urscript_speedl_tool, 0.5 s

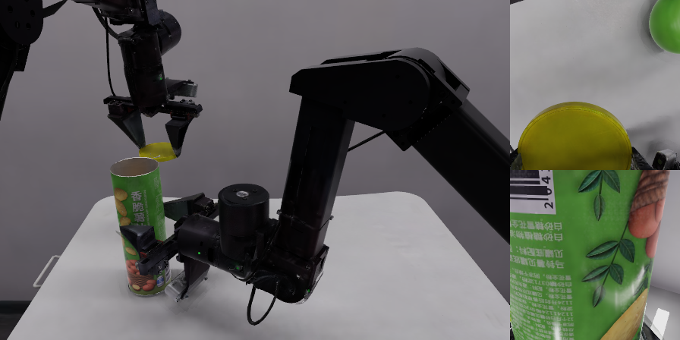R -163 325 525, -86 2 51, -51 1 -86, 65. L -165 267 664, 5 99 12, 93 0 -36, 70. Camera 447, 0 42 91, 100 0 0

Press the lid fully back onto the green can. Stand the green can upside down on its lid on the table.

speedl(in_tool([0.000, 0.000, 0.000, 0.00, 0.00, 0.00]), a=5) # right
rq_move(182) # right
speedl(in_tool([-0.147, 0.056, -0.105, 0.00, 0.00, 0.00]), a=5) # left
rq_move(169) # left
